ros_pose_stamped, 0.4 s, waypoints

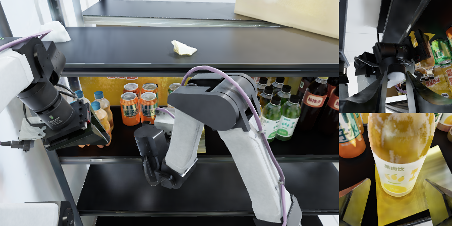R 352 -8 335, 96 -25 -11, -25 -97 2, 87. L 178 157 490, 22 -27 -94, 95 27 15, 28. Camera -243 1 862, 81 -1 -59, -1 -100 0
right_pose: {position: {x: 0.3518, y: -0.0075, z: 0.3350}, orientation: {x: 0.739, y: -0.086, z: 0.662, w: 0.089}}
right_gripper: {position: 0.0865}
left_pose: {position: {x: 0.1785, y: 0.1570, z: 0.4904}, orientation: {x: 0.604, y: 0.777, z: -0.038, w: 0.172}}
left_gripper: {position: 0.0281}

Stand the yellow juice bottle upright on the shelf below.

right_pose: {position: {x: 0.3770, y: -0.0151, z: 0.3265}, orientation: {x: 0.718, y: -0.102, z: 0.681, w: 0.106}}
right_gripper: {position: 0.0870}
left_pose: {position: {x: 0.1785, y: 0.1572, z: 0.4906}, orientation: {x: 0.604, y: 0.777, z: -0.038, w: 0.173}}
left_gripper: {position: 0.0000}
